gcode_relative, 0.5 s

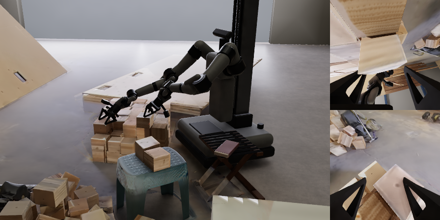R 696 -245 245, 79 22 -58, 28 -96 1, 89. L 437 -119 300, 62 -21 -76, 52 83 19, 89. Camera 972 1779 1050, -31 -89 -34, -95 33 0

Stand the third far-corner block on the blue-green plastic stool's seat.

T1 G91 G1 X-13.3 Y5.5 Z1.5 A0.3 B0.0 C-0.2 S89.7
T2 G91 G1 X-0.2 Y3.9 Z-7.6 A-5.1 B3.3 C-0.2 S89.5
